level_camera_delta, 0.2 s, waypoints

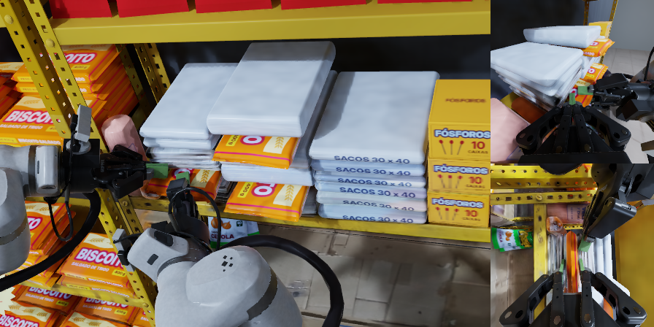R -256 689 819, -8 0 100, 0 -100 0, 33. L -296 660 840, 93 33 16, 18 0 -98, 0. Camera 1056, -13 62 77, 98 21 0

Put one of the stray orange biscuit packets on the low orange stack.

R499500503500500500467 L501502501500500500500
